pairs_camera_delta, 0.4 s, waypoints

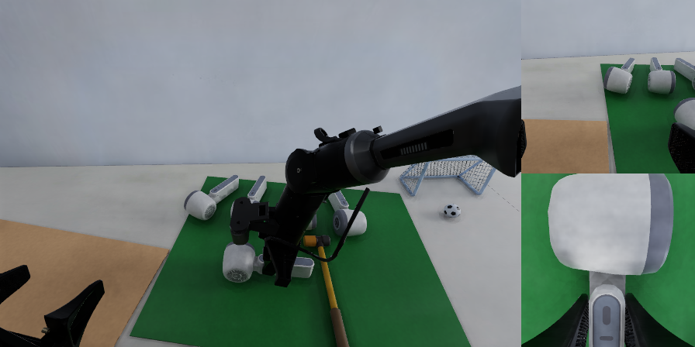R 15 169 493, -27 78 57, 4 -58 81, 21. L -252 137 318, 19 -34 92, 98 13 -15, 100. Camera 470, 2 -81 -59

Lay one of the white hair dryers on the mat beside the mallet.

R: position x=-7 y=+2 z=+8 rotation rx=+0.9 ry=-0.6 rz=+0.5 grip=-21
